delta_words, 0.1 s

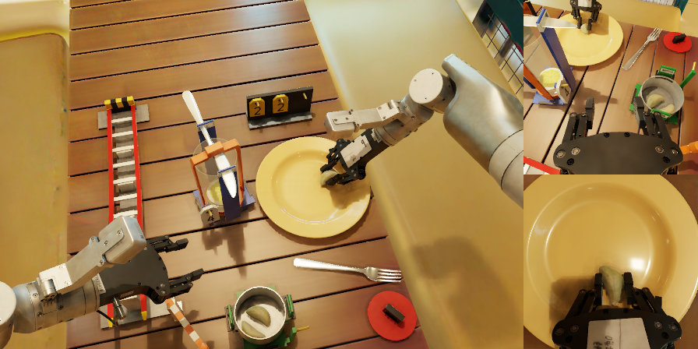R 139 785 451, -62 76 -18, -28 0 96, 24. L -113 636 218, 76 47 44, 49 1 -87, 45. Camera 809, 0 87 50, 100 0 0

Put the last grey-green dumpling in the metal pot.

R right 1 away 1 tipaway 0 close 12 L right 0 tipaway 0 open 1
